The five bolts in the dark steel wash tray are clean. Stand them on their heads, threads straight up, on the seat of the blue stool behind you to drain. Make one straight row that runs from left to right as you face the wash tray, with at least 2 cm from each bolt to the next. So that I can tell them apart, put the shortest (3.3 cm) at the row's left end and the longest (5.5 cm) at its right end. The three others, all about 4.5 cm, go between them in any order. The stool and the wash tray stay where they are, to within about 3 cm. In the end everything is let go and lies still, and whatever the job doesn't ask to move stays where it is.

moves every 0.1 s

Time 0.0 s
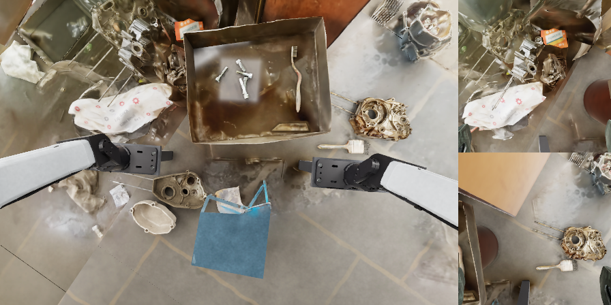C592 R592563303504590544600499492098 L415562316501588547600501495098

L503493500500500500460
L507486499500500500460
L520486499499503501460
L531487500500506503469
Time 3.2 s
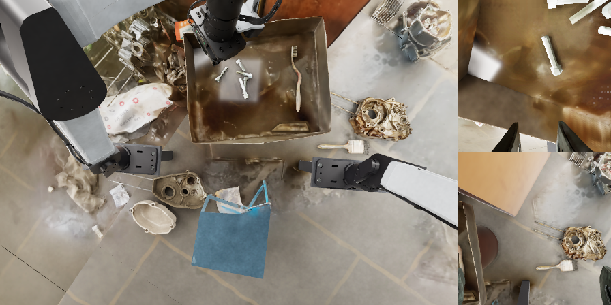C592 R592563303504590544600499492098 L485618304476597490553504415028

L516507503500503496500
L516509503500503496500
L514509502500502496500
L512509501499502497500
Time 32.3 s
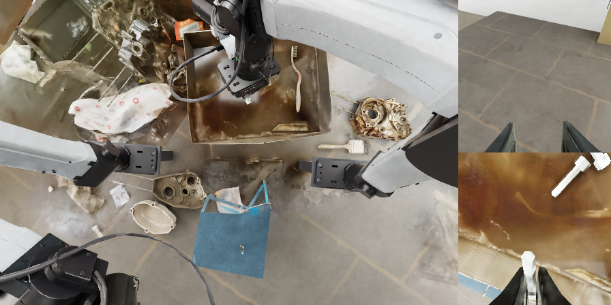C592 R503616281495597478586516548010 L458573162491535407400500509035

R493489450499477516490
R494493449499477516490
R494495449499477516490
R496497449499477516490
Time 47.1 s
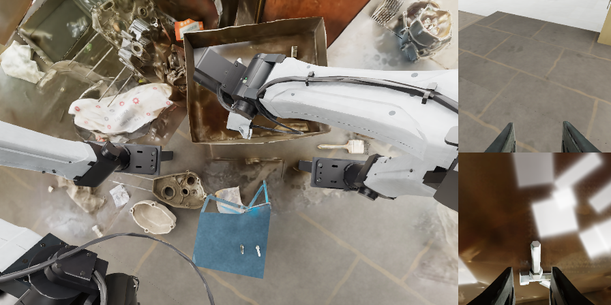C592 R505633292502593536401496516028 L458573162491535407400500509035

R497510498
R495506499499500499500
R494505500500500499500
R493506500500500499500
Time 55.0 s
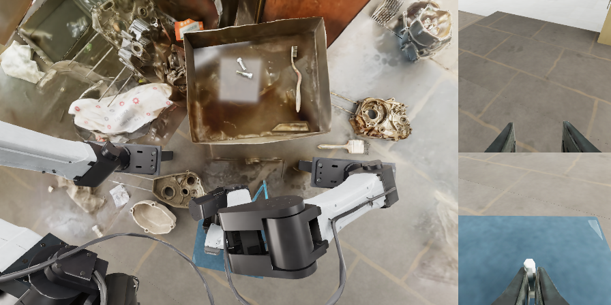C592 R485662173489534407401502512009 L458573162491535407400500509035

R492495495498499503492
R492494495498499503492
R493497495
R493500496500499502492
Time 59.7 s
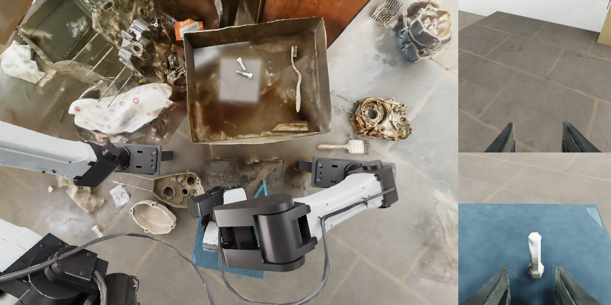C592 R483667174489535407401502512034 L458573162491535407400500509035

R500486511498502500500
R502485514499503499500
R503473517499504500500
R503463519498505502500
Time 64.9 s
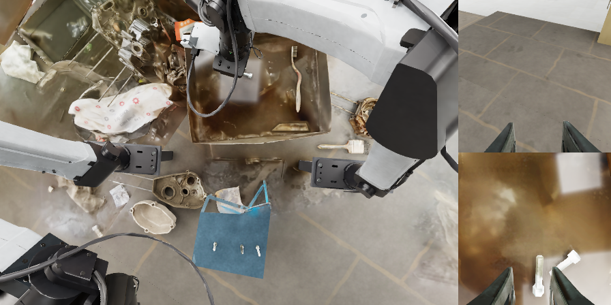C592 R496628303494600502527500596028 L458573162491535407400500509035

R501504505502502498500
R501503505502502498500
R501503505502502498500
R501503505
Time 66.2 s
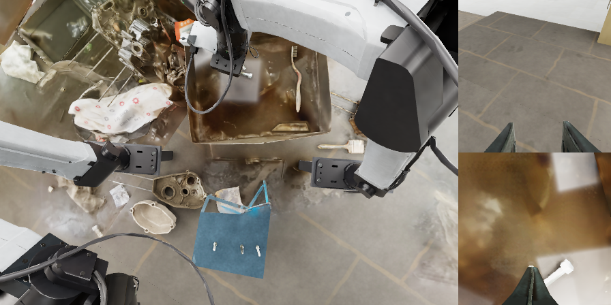C592 R495632306497600503530498595000 L458573162491535407400500509035

R499509500
R500511499498501498500
R500518499497500497500
R501517498497500497500
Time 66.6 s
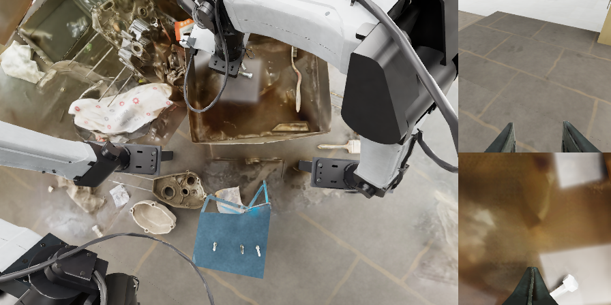C592 R494635306498600502532499595000 L458573162491535407400500509035

R502512497498500498500
R507502496498500499500
R513499494498501498500
R520499491497502497500
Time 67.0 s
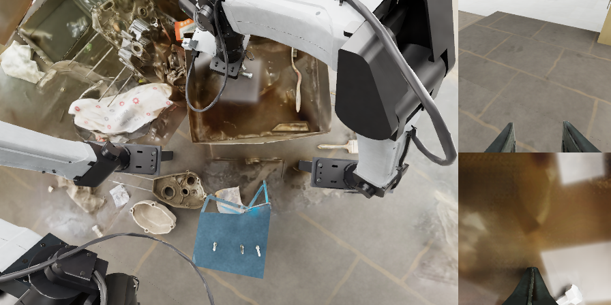C592 R496638306500600500532500595000 L458573162491535407400500509035

R525499488496502496500
R527499486496502496500
R527499486496502496500
R521499488497501497500
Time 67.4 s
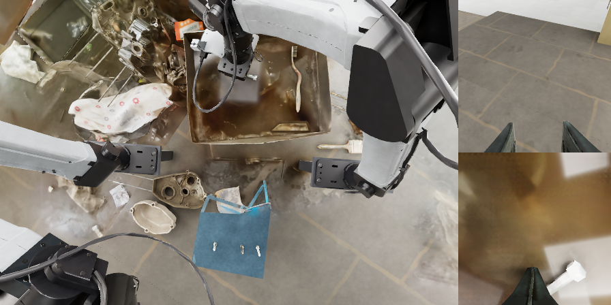C592 R501638304502600498535501594000 L458573162491535407400500509035

R515499490497501497500
R511499491498500498500
R510499491
R510487491500500500500
R510475491502500502500
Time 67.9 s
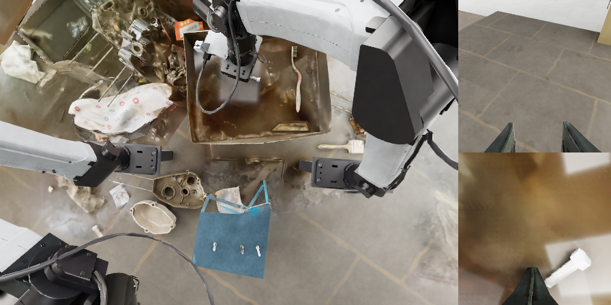C592 R503638303503600497535502594000 L458573162491535407400500509035

R510474494502499498528
R510476496501498493528
R509484497499498490517
R503487501500497491500
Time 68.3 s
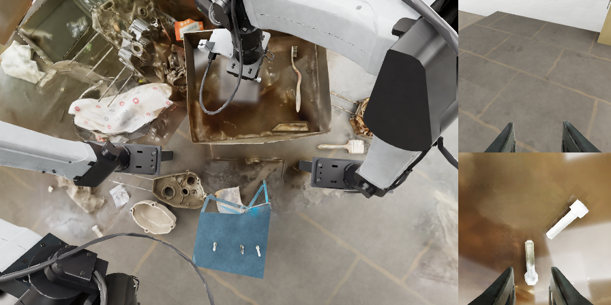C592 R508631301511599495535501594027 L458573162491535407400500509035

R502494501500497490500
R505499498499497488500
R503500497499497489500
R498500498500497494500
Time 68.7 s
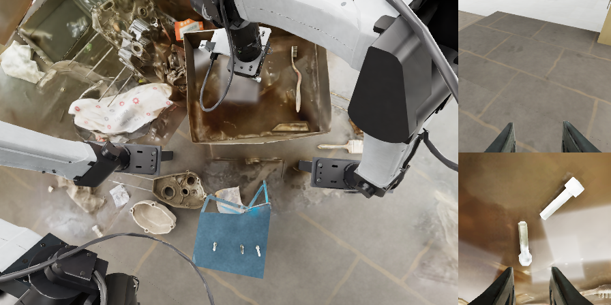C592 R510630301522597493534499594027 L458573162491535407400500509035

R496500500501498497500
R496500499
R496500498
R496501497
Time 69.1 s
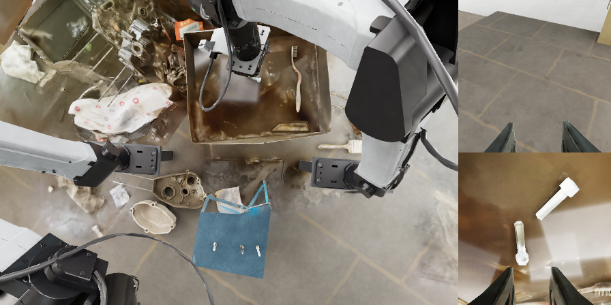C592 R510629302524597494534498594027 L458573162491535407400500509035

R496501497
R496501497
R497500498
hold
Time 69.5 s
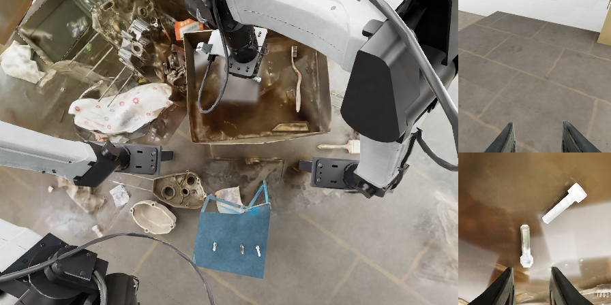C592 R509630301524597494532498595027 L458573162491535407400500509035

hold
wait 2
R499505498
R497510495500502500500
R498516495499502499500
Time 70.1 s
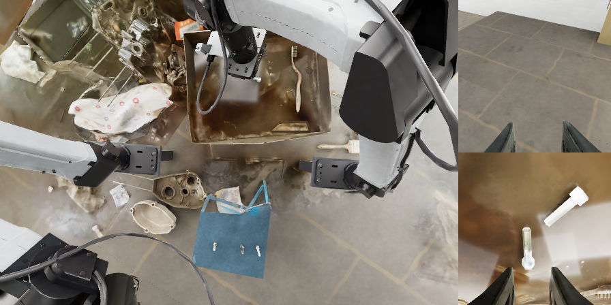C592 R508630301524597495533497594027 L458573162491535407400500509035

R500519495497501498500
R503519495496501497500
R503516496496501497500
R501513497497501498500
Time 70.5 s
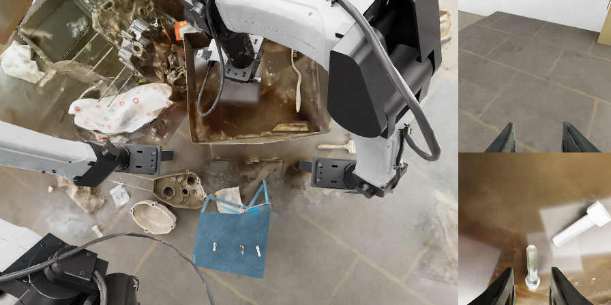C592 R509636300528596491533499594027 L458573162491535407400500509035

R499511499
R498509500499500500500
R498508500499500500500
R498506501
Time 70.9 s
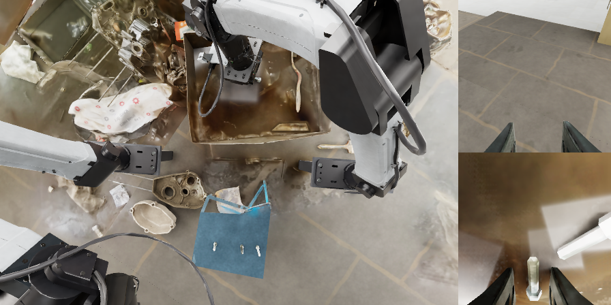C592 R509638300530595490533499594027 L458573162491535407400500509035

R498506500
R499506499
R499506499
R499506499
R499506499
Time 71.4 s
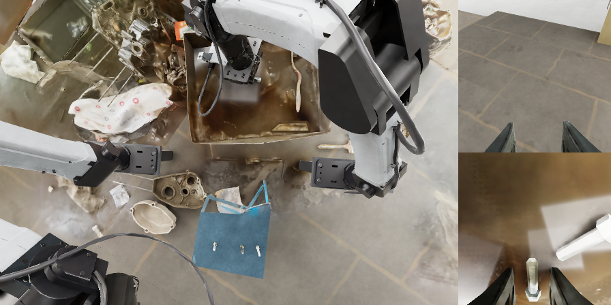C592 R509638300530595490533499594027 L458573162491535407400500509035

R500506499499500500472
R500506499499500500472
R500505497498500500492
R500505497498500500491
R500505497498500500491
R500505497
R500505497
R500505497
R501505497
R500505497
R500505497
R500505497
R500505497
R500505497
R500505497
R500505497
R501505497
R500505497
R500505497
R500491499500501503491
R499476500503501506491
R499462500503501506491
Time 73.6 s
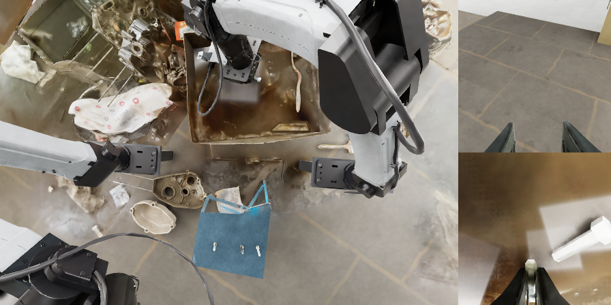C592 R509638300529595491533498594009 L458573162491535407400500509035

R499448500502500507491
R498433494500496511491
R492424490499492517491
R490431479497488520491
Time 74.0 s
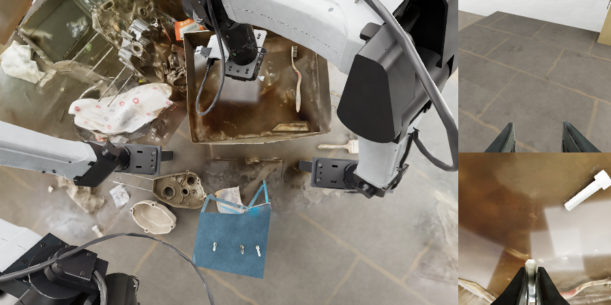C592 R509625297524596488530504595009 L458573162491535407400500509035

R490443471496486522491
R492458460493485520491
R495470452491484518491
R495478450491484518491
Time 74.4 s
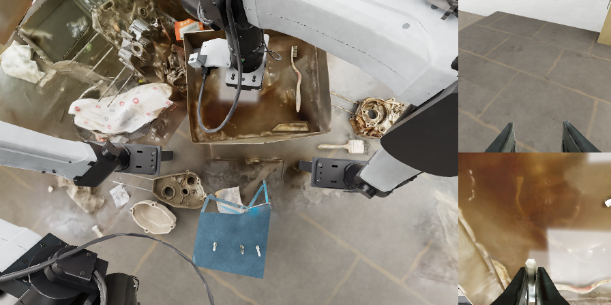C592 R506616286509598483515515598009 L458573162491535407400500509035

R496480449491484519491
R496481449491485519491
R496482449490485519491
R496485449490485519491
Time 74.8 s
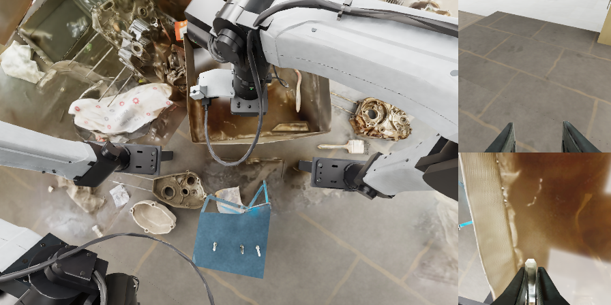C592 R504615271497597475498525597009 L458573162491535407400500509035

R497487449490485519491
R497488448490485519491
R497489448490485519491
R498490448489485519491
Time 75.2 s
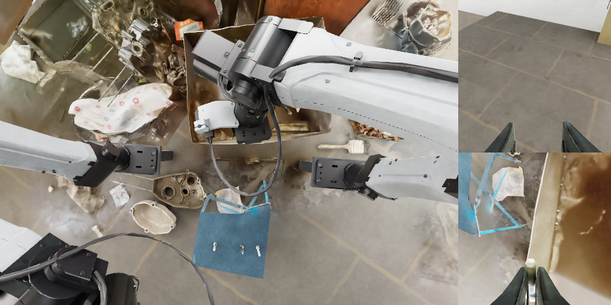C592 R502617258487593466481532593009 L458573162491535407400500509035

R498492449489485518491
R498493449489485518491
R499493449489486519491
R500493449489486518491
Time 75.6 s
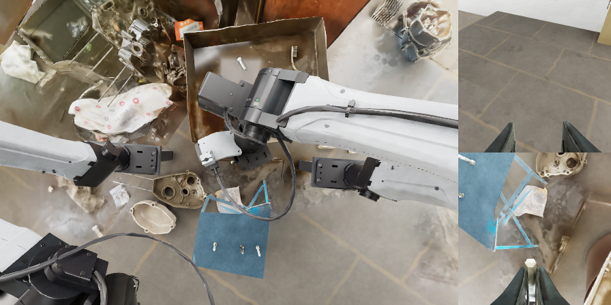C592 R499620242478586453460536584009 L458573162491535407400500509035

R501493450488486518491
R500495451488486518491
R502496451488486517491
R502496451488486517491
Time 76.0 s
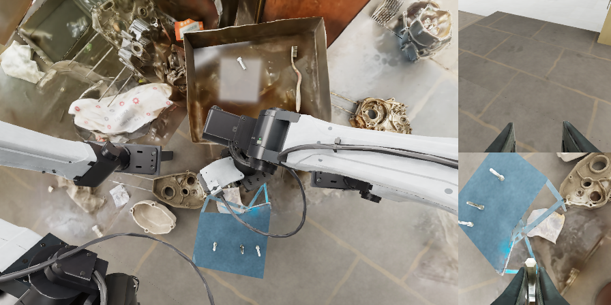C592 R497624227472577442442535574009 L458573162491535407400500509035

R502496452488485517491
R503497453487486516491
R504500453487486515491
R507505453487486512491
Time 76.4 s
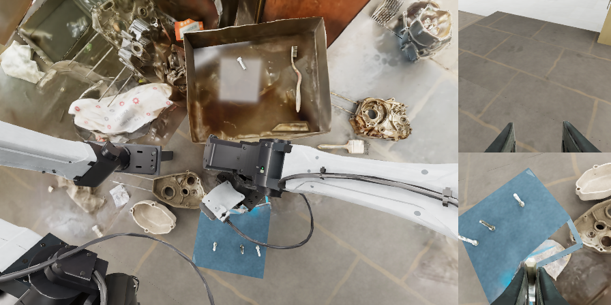C592 R494627213467565431425526560009 L458573162491535407400500509035

R509509454487486510491
R509510456487486509491
R509510457487486508491
R510511458487486508491
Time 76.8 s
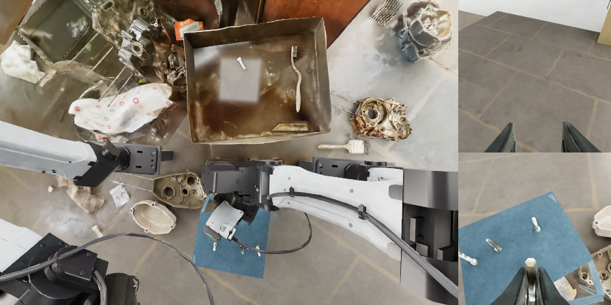C592 R492633199470552420412517545009 L458573162491535407400500509035

R510512459487486508491
R511514460488487507491
R511515462488486507491
R511517464489486506491
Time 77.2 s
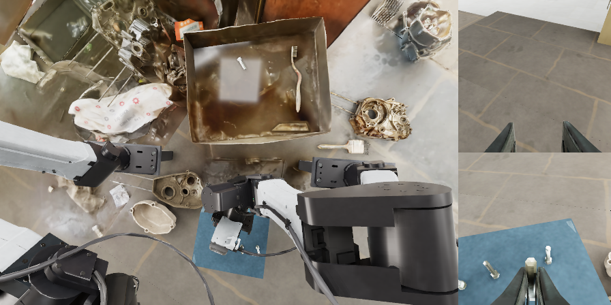C592 R492641185475539411405507530009 L458573162491535407400500509035

R509518465489486506491
R504517467489486509491
R500516469489486510491
R500507480492490506491
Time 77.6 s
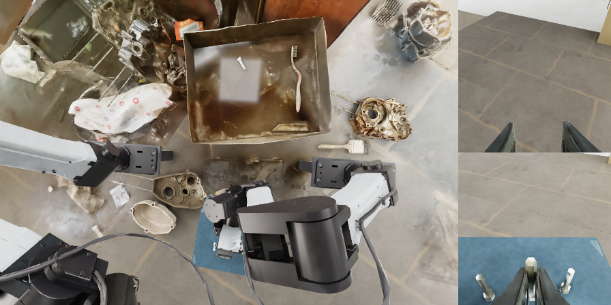C592 R493651175485528405401498516009 L458573162491535407400500509035

R501508486495494502491
R498507489497496502491
R498512490498498501491
R498505493
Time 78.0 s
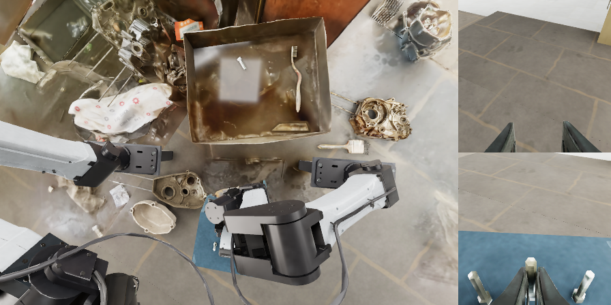C592 R494657172488526404401497512009 L458573162491535407400500509035

R497503496499499499491
R494501498
R495503498499500499491
R497503499
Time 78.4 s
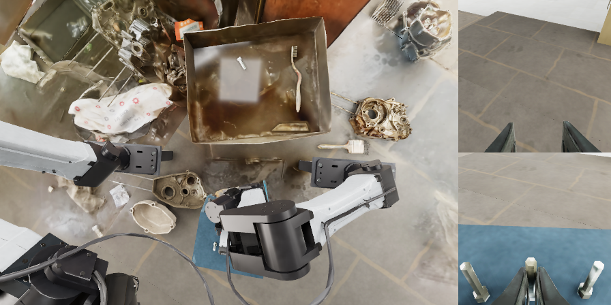C592 R494661171488526404401499512009 L458573162491535407400500509035

R497499499
R495497499499499500491
R495497498
R496499498
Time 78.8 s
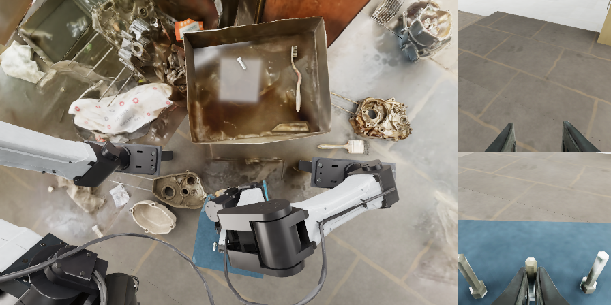C592 R493663171489526404401500511009 L458573162491535407400500509035

R497500499499499500491
R498500500
R498499500
R498500501
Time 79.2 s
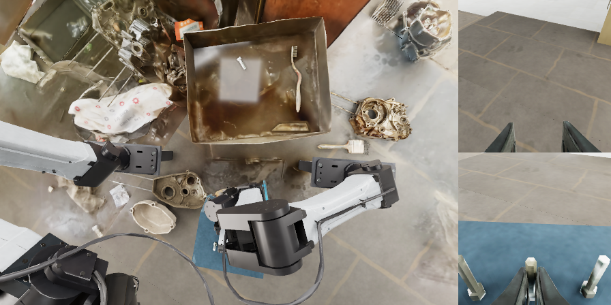C592 R493663171490524403400500510009 L458573162491535407400500509035

R498500501
R498500501
R498499501
R498499501
R498499501
R498499501
R498499501
R498499501
R498498501
R499499500
R499499500
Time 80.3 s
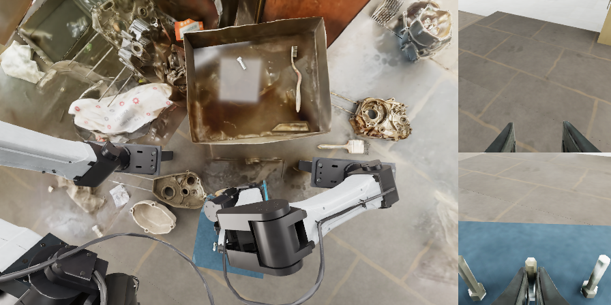C592 R493663171491525404400500510009 L458573162491535407400500509035

hold
R499501501
R499503501501501499491
R499503500
R499502500
R499502500501501500526
R498502501501501500526
R499500500500500501518
R501496499498498502500
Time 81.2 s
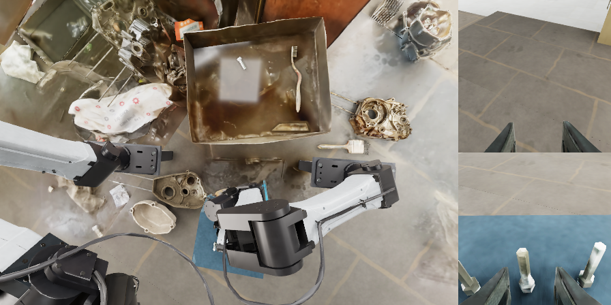C592 R492665171488528405401502513034 L458573162491535407400500509035

R502496498497498502500
R502496498497498502500
R504498499498498499500
R505500499499498498500
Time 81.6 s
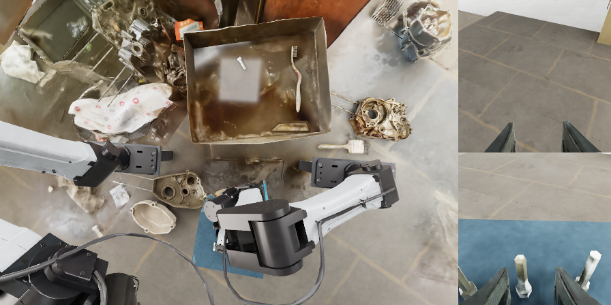C592 R492663171488526404401500512034 L458573162491535407400500509035

R504501500
R503501500
R502501500
hold
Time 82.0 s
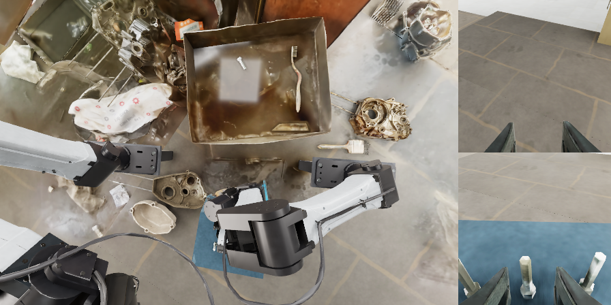C592 R493663171489526404401501511034 L458573162491535407400500509035

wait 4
R501501505500501499500 L502495506500500500493
R501500509501503498500 L504490511500500499493
R502497513501504498500 L507488523503500499500
R499493517501505498500 L511482532503500497500
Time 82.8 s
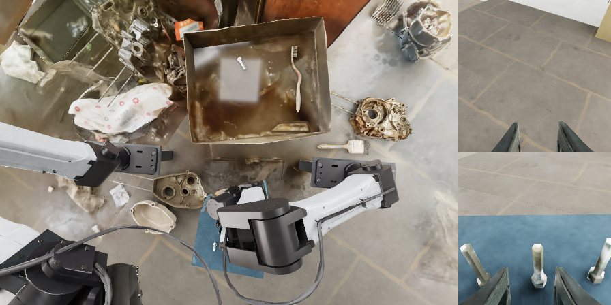C592 R495665173489527404401505513034 L459575167491542409401492506028

R496479521500507501500 L513482537504500494500
R493464522499507504500 L513484537504500493500
R500456512499505507500 L513489536505501492500
R509458502499503507500 L515492536506501491500
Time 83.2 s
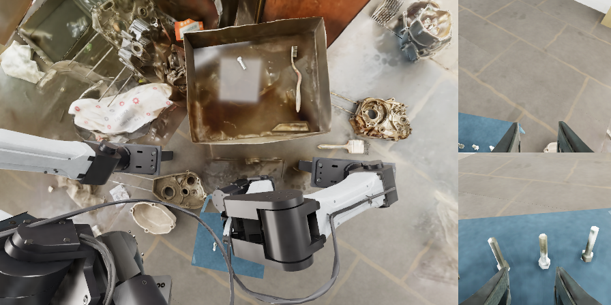C592 R498658179484527405402506519034 L463575182494552415401487500028

R522468492502501505500 L516496535507502492500
R527477487505500503500 L518500535508502492500
R528480482506500503500 L519502535509502492500
R525481482507501505500 L519504536510501491500
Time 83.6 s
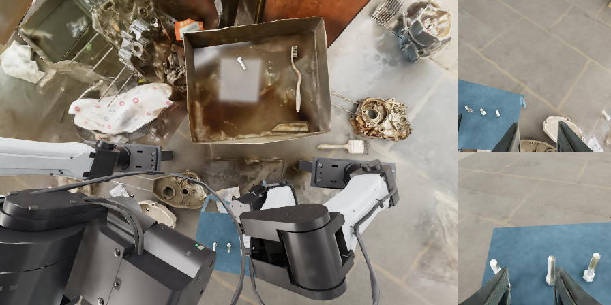C592 R511652175487531406401506516034 L466577195495561421401485495028

R525483482507502504500 L520507538512501492500
R525485482507502504500 L520509540513501493500
R524486482507502504500 L520510540513501494500
R524487482508503504500 L519512541514500494500
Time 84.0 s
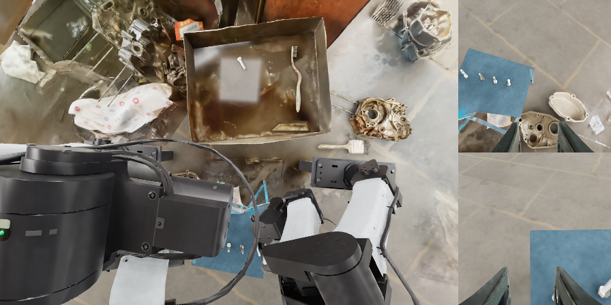C592 R525649169491539408401506512034 L471580208497571430402486489028

R523487482507504504500 L518512542514500495500
R523487481507504505500 L517513543515500497500
R523489482507505504500 L517514543515500498500
R522488481506505504500 L516514543516500499500
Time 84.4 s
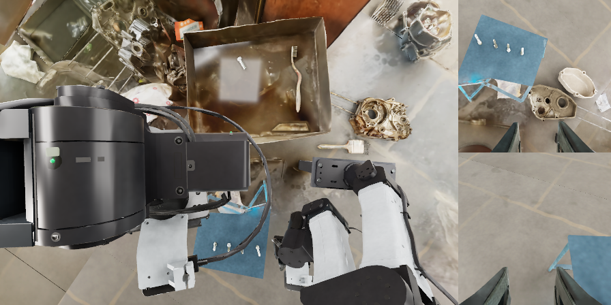C592 R537648163494546411400504508034 L476584219500579439402488484028

R522489481506506504500 L515514544516500499500
R522490481506506503500 L515515545516499500500
R522491481505506503500 L514515545516499501500
R521491480504507504500 L514515545516499502500
